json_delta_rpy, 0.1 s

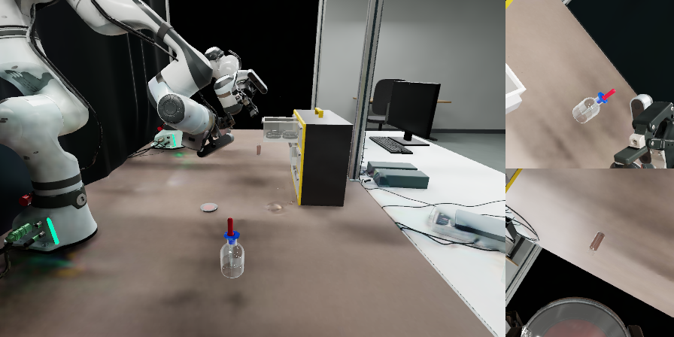R 413 -226 264, 22 91 -34, -87 2 -50, 61. L 490 -81 326, 14 -93 -33, -62 -34 70, 80. Camera 557 -1227 462, -3 95 -32, 100 4 1

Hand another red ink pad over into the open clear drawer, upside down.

{"right": {"position": {"x": 2.8, "y": 8.3, "z": 7.8}, "rotation": {"roll": 4.0, "pitch": -0.9, "yaw": 0.0}, "grip": 0.24}, "left": {"position": {"x": -7.3, "y": -0.2, "z": -0.6}, "rotation": {"roll": -2.7, "pitch": 0.7, "yaw": -0.1}}}
